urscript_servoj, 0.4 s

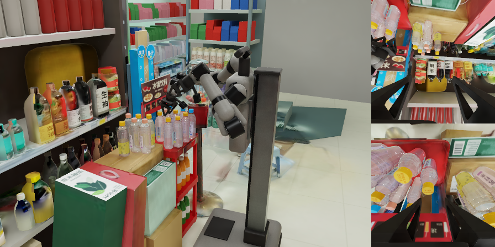R joints -47 35 -46 -118 -42 -27 -96, 433 -10 233, 25 -2 -97, 9 100 0, 51. L joints 48 76 125 -136 18 -68 -81, 279 250 433, 77 -2 -63, 1 100 -2, 89. Camera -345 1682 846, 34 -88 -34, -93 -36 0
servoj([-0.8152, 0.6067, -0.8054, -2.0646, -0.7296, -0.4767, -1.6714]) # right
rq_move(110) # right
servoj([0.8318, 1.3343, 2.1888, -2.3721, 0.3117, -1.1844, -1.4058]) # left
rq_move(2) # left

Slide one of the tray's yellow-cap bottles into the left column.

servoj([-0.8175, 0.6107, -0.8032, -2.0585, -0.7294, -0.4712, -1.6679]) # right
rq_move(109) # right
